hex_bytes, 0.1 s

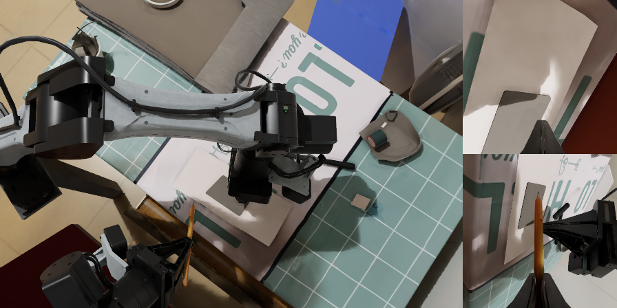R -74 719 -31, 57 59 58, 11 -75 65, 7. L 21 782 50, -13 87 -48, -9 -49 -87, 0. Camera 822, 0 99 16, 100 0 0

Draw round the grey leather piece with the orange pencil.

80C8108298207FF7E3FFF8017EC8108127FA7FBFFF
